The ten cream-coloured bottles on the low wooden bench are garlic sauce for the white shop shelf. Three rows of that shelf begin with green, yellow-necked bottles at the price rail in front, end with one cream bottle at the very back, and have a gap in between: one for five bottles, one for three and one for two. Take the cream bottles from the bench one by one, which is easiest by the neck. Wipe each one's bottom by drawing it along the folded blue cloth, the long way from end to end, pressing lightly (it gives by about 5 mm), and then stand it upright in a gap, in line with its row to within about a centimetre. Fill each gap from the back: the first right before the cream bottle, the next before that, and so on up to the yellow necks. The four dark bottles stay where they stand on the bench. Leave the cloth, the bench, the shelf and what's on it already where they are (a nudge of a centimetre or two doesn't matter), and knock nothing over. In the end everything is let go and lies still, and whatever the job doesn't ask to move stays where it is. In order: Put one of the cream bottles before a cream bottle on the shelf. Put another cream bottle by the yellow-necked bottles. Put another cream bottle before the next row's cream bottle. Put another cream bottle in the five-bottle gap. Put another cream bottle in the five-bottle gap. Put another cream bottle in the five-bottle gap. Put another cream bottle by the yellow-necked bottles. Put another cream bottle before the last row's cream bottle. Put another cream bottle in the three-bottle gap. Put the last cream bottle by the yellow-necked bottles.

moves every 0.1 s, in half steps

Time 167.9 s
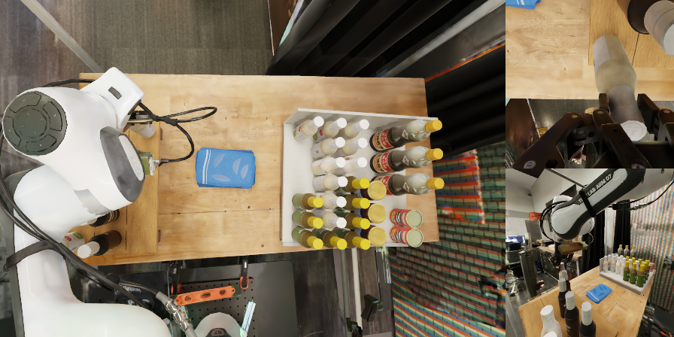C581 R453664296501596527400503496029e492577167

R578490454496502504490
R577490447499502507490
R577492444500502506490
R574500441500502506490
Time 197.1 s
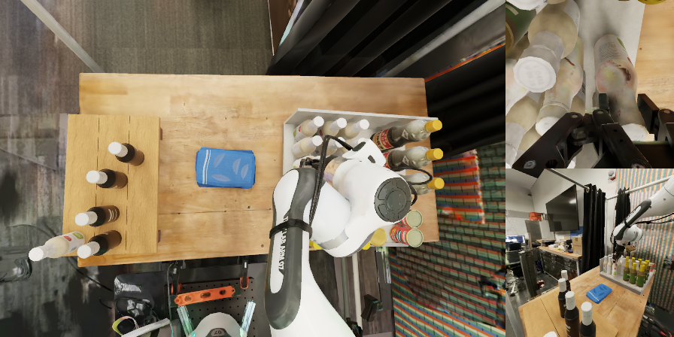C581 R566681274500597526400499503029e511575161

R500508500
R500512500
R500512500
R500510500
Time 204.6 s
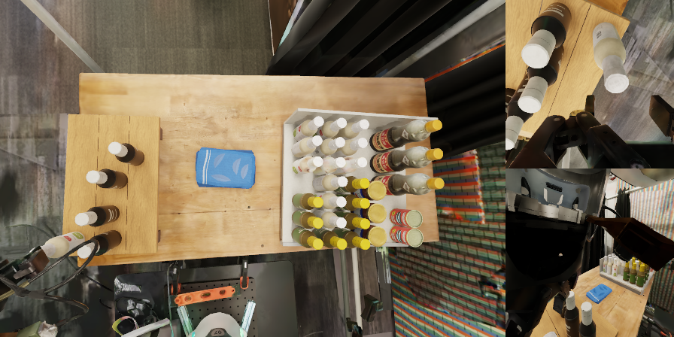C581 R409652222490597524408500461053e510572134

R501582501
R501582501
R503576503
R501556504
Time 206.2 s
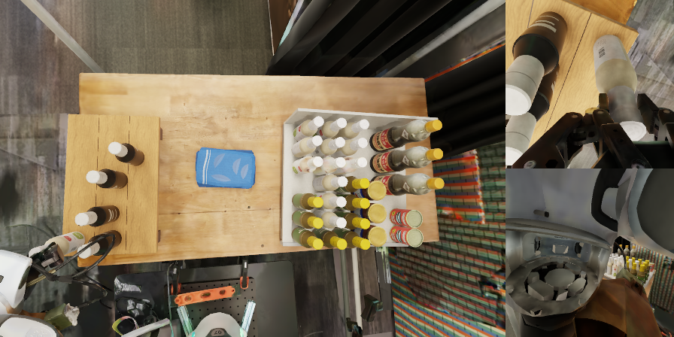C581 R409668222490597524408500462029e507571137

R503468503500500500472
R506440506
R510412507
R513388507499502499490
R517374506
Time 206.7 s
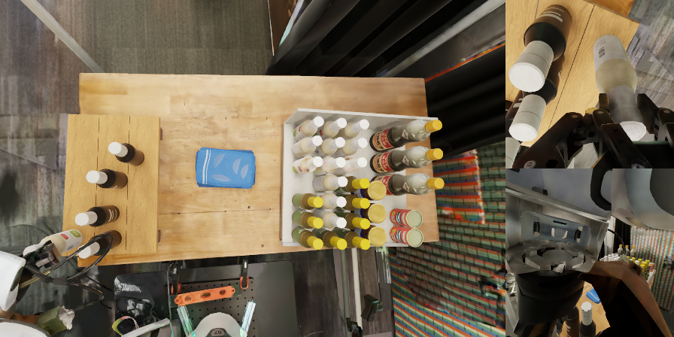C581 R410660224490596525407500464029e509572136

R518372504499504499490
R518376504
R518380504496504499490
R520384506496506499490
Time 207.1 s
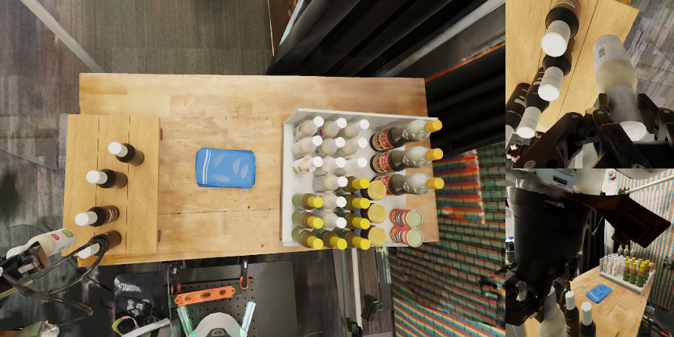C581 R413647226491596526406500467029e512572133

R523386509496506499490
R525386509494506500490
R534390512494506500490
R539394514494506500490
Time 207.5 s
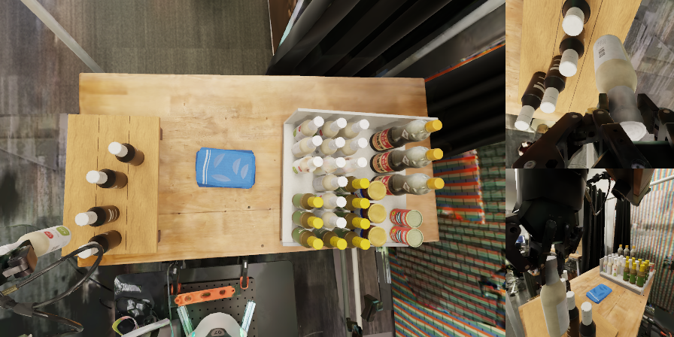C581 R417632230493596527404501472029e513572132

R552406519494506500490
R562416523494504500490
R573434529494504500490
R580448533494502500490
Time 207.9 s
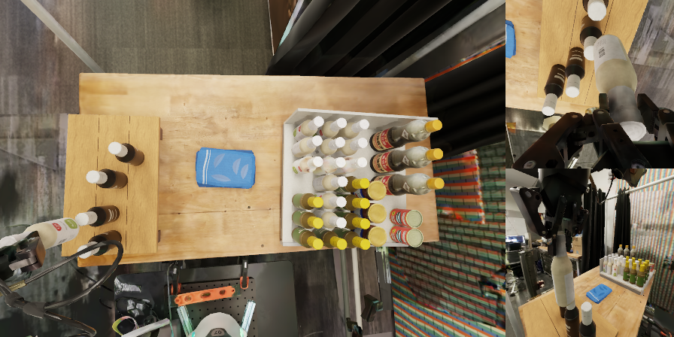C581 R426623235494596527402500478029e514572131

R583466533496502499490
R583480533497502500490
R580496530497502500490
R579510529497502500490
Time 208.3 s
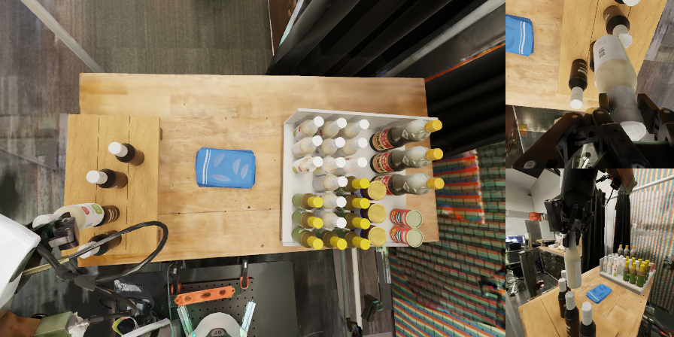C581 R438623243496596526401500483029e516573131

R575524527497502500490
R569534527499502501490
R559544529500500503490
R554550529501500504490
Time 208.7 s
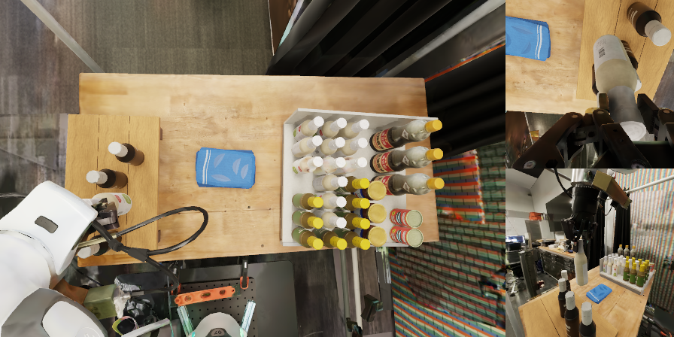C581 R449630248499597525401501488029e517573131

R551554529501500504490
R549554527501502504490
R548556529503502503490
R546556530503502503490
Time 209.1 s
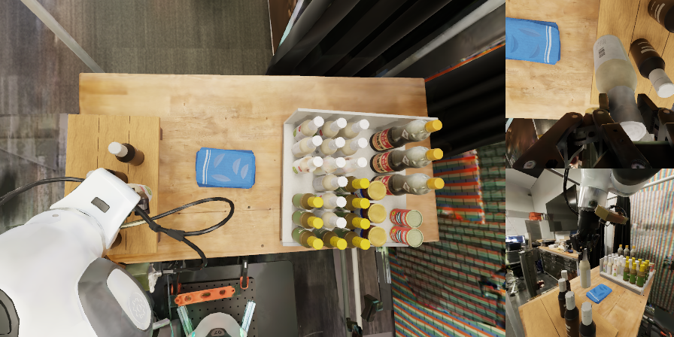C581 R457639252499597525400501492029e517573131

R544558533503502503490
R544560536500502503490
R545560537500502503490
R544560538501502501490
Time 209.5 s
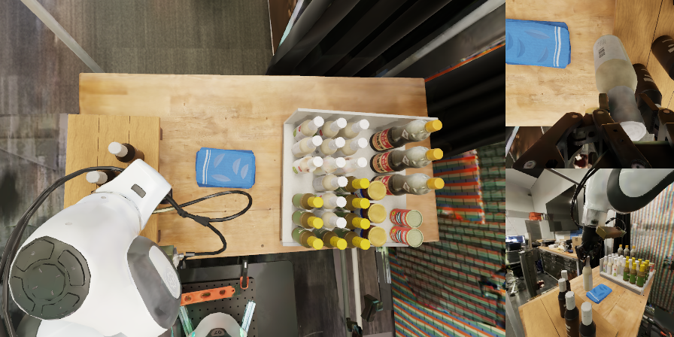C581 R466651258500597525400501497029e516573133

R545560540503502503490
R542560540503502503490
R542560540501502501490
R544560541501502501490
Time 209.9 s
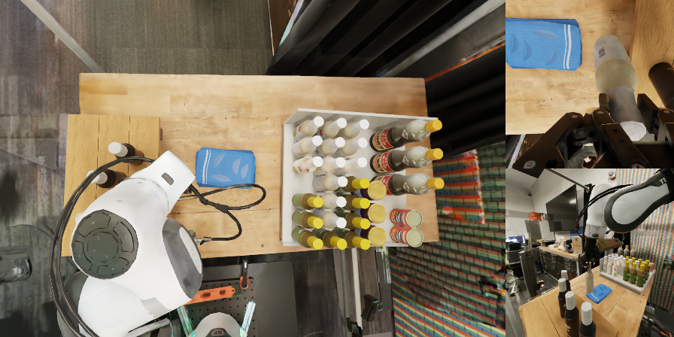C581 R473662263501597525400501502029e514572137

R544560541501502501490
R542562543501502501490
R542564543
R539562540501500501490
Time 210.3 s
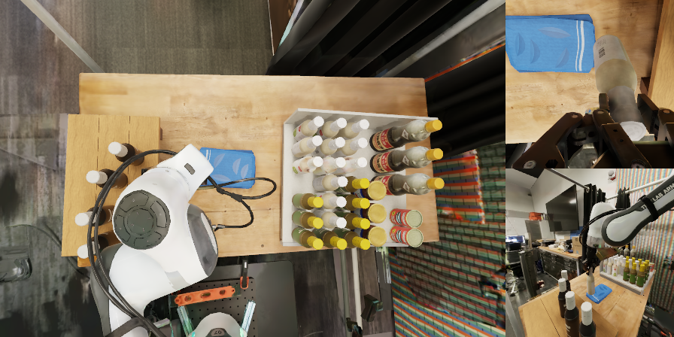C581 R481673268502597525400501505029e511572143

R525542531
R518538527
R513530524
R511528523503496506490
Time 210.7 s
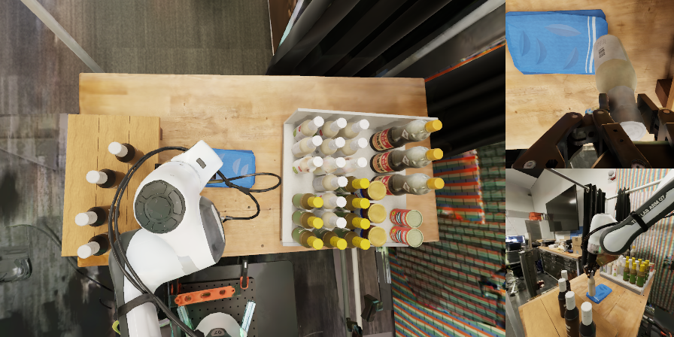C581 R485680271504597525400503506029e508572148

R508524520503496506490
R506520517501496504490
R500516514500496506490
R498512513500496506490
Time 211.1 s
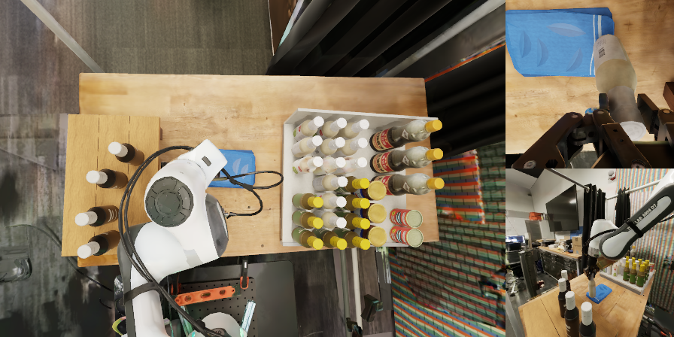C581 R487685272504597525400503506029e507572151

R498510513503496506490
R498508513503496506490
R497508511503496506490
R496504510501496504490
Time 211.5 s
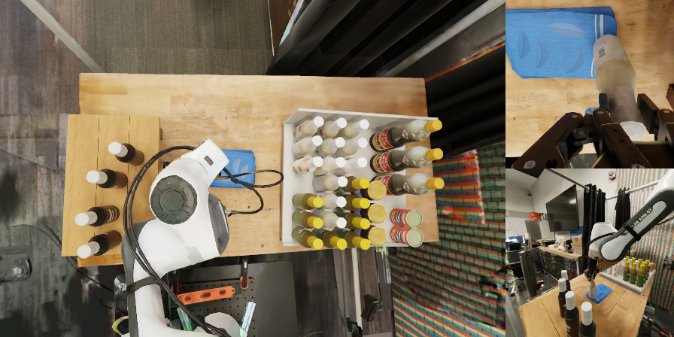C581 R488688273504597525400502506029e505572154

R496498510
R494494508501498504490
R494490508503498506490
R493488510503498506490
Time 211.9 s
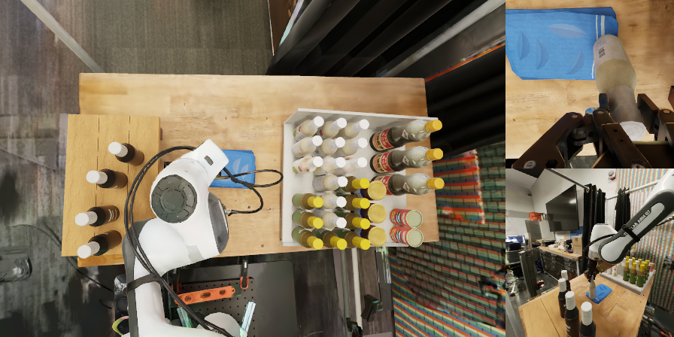C581 R488689273504597525400502506029e505573154

R494488508501498507490
R494490506
R496490504
R496490504
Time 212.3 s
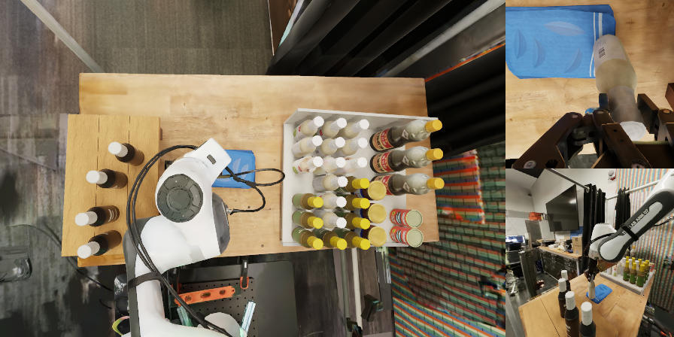C581 R488689274501597525400500505029e505573154

R494492503
R493494501
R496496499
hold
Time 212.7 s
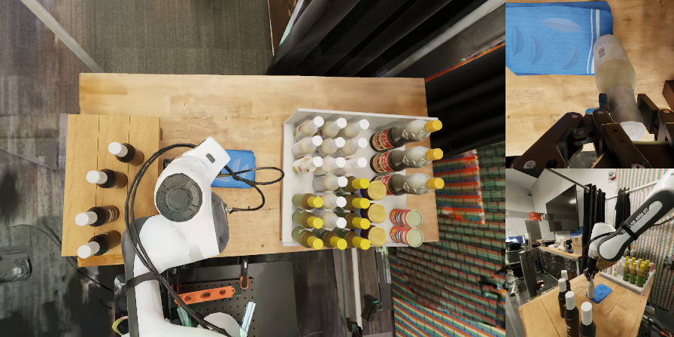C581 R487688275501597526400500505029e505573154

hold
hold
hold
hold
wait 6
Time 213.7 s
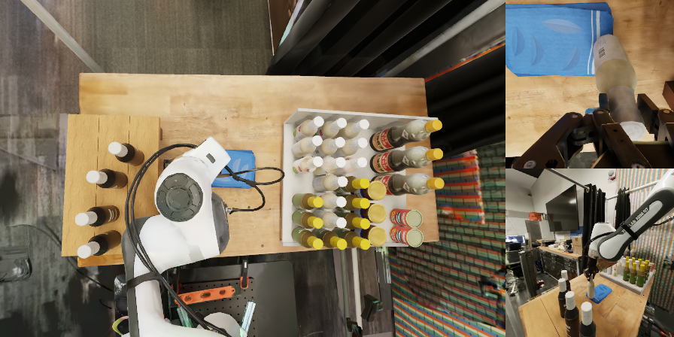C581 R487688274501597526400500505029e505573154

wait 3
R500512500
R500522500
R511528500
R523530500
R547526502
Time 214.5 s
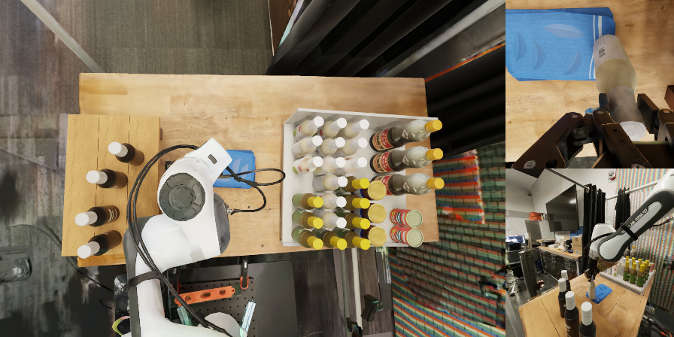C581 R488689273501597524400499505029e505573154

R565520503
R579516503
R591516501
R592516496
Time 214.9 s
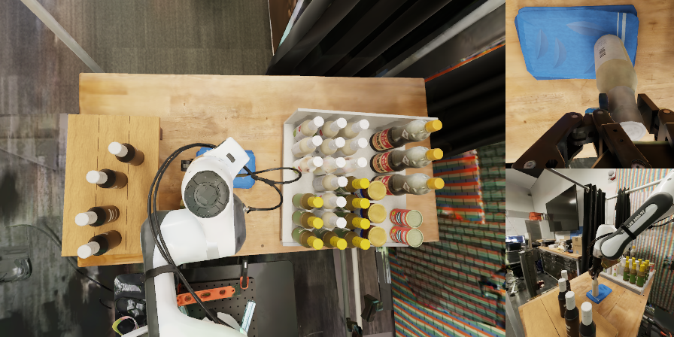C581 R499690274501597524400499505029e507573154

R592516494
R591516492
R589516494
R591514492
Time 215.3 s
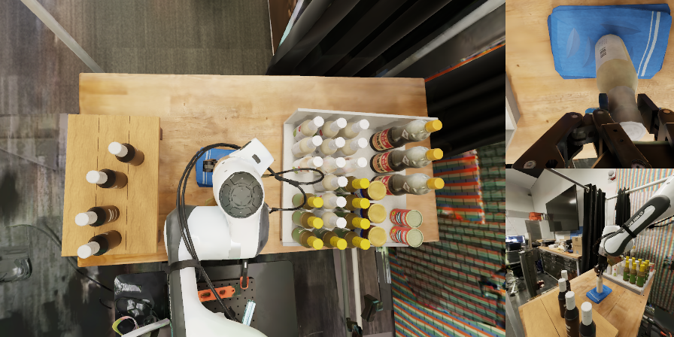C581 R511690274500597524400499505029e509573154

R591514492
R591514492
R589514494
R578512493
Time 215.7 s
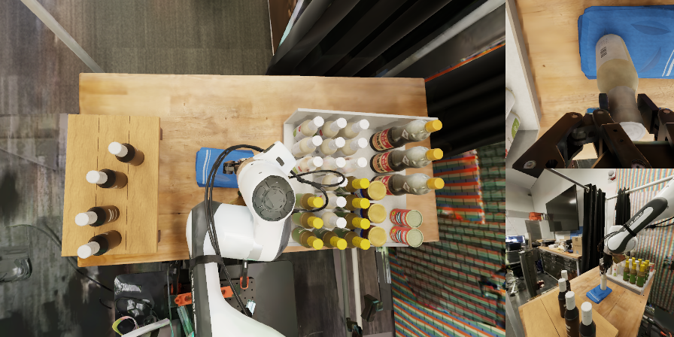C581 R523690273499597524400498505029e511573153

R569510496
R558490496
R552470493
R558454485
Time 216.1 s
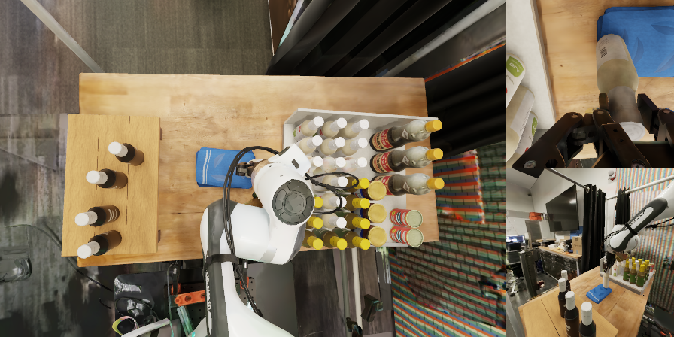C581 R530689272499597525400498505029e512573152

R565442475
R575438468503498497490
R581440462
R585446461
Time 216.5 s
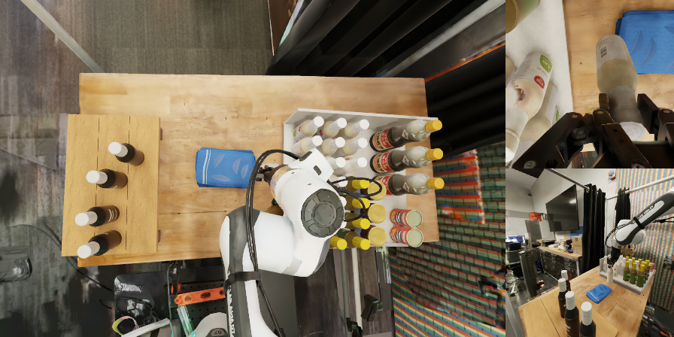C581 R539681268499597526400498505029e517573144

R585452461
R589462465501496496490
R592470468
R598486477500496494490
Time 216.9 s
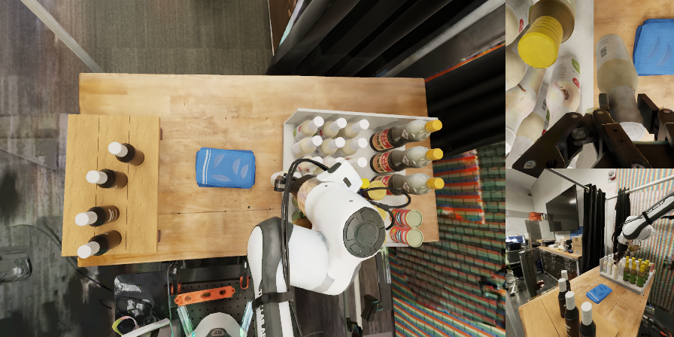C581 R551676262497596527400496504029e520573138

R599500484499498493490
R588516492499498493490
R576526501
R554532509
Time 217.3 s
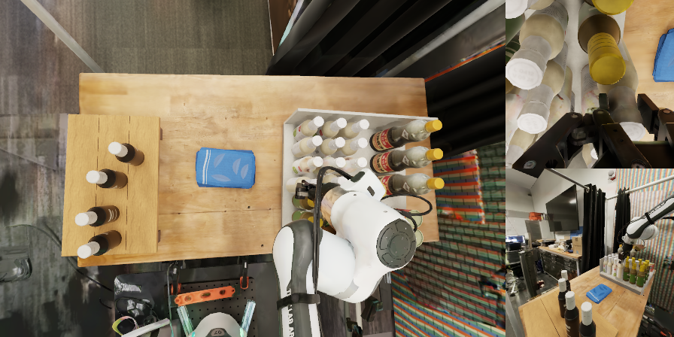C581 R562677258497596526400496502029e522573137

R538532516499502493490
R525522520499502493490
R521514521500502492490
R522508520503502492490
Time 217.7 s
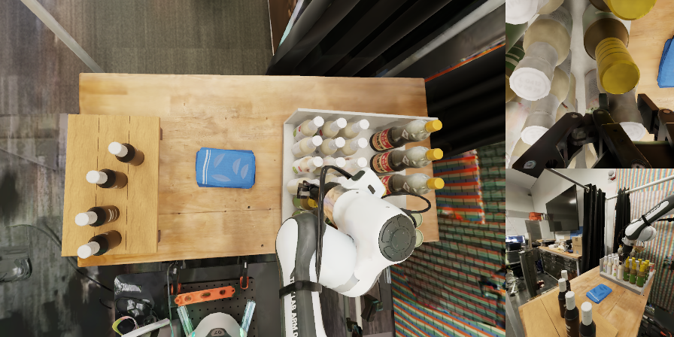C581 R563680258496597524400496502029e521573141

R523504517503502492490
R523502517504502493490
R523502517504502493490
R518504516503502494490
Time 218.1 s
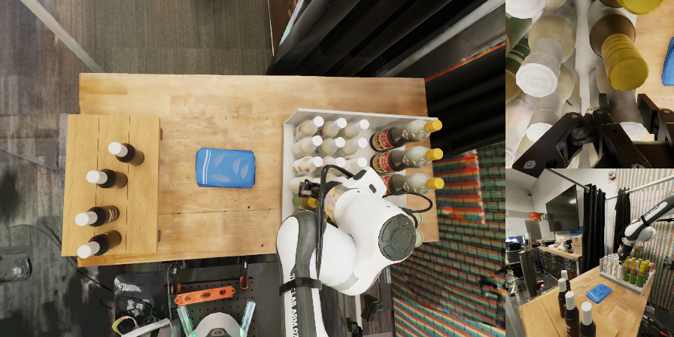C581 R565680259498597525400497502029e521573142

R511504511
R504504507
hold
R500506500
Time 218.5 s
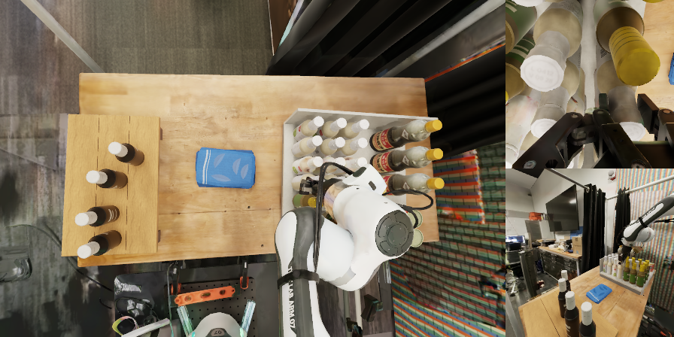C581 R566681261500597526400499503029e520573145

R499510499
R500510497
R499508496
R497506497500500500523
